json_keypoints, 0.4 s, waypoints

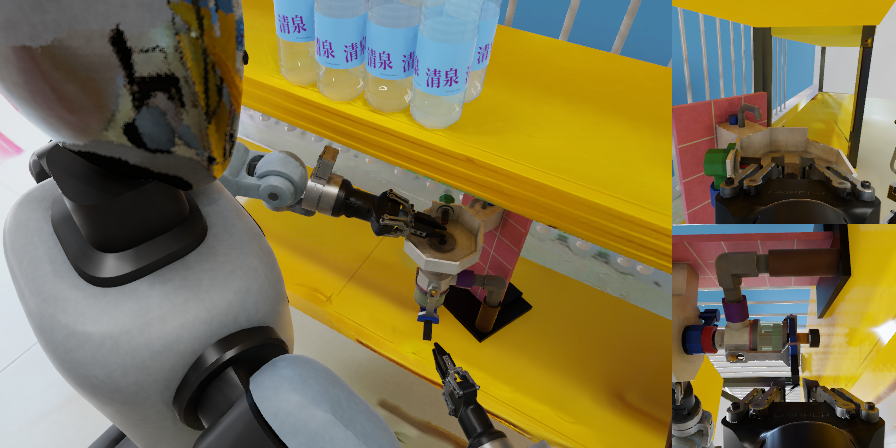R 396 -67 70, 32 95 1, -1 1 -100, 19. L 463 31 267, 61 -76 -20, -78 -62 0, 16. Camera -61 -361 924, 42 56 -71, 80 -60 0
{"right": {"points": [358.2, -180.4, 68.7, 396.7, -66.9, 89.3, 396.2, -66.4, 49.8]}, "left": {"points": [389.6, 122.5, 291.7, 448.8, 19.4, 267.3, 477.2, 42.1, 267.3]}}

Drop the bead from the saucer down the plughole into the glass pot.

{"right": {"points": [358.0, -180.3, 68.5, 396.5, -66.8, 89.3, 396.0, -66.3, 49.5]}, "left": {"points": [385.8, 127.1, 297.7, 444.7, 23.8, 273.2, 473.8, 47.1, 273.3]}}
